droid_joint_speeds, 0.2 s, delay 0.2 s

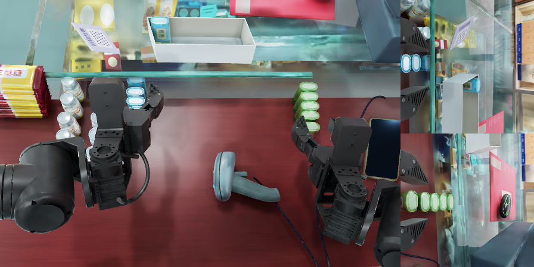R joints -31 -75 64 -134 -84 0 -60, 468 -260 115, 81 -5 -58, -6 -100 0, 55. L joints 89 130 64 -128 103 -13 73, 518 108 167, 82 0 -58, 0 -100 0, 56. Camera 149 2 868, 37 -3 -93, -1 -100 2

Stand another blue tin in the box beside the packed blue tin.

[0.00, 0.00, 0.00, 0.00, 0.00, 0.00, 0.00, 0.48, 0.09, 0.00, -0.05, 0.01, -0.11, -0.06, 0.01, 0.48]
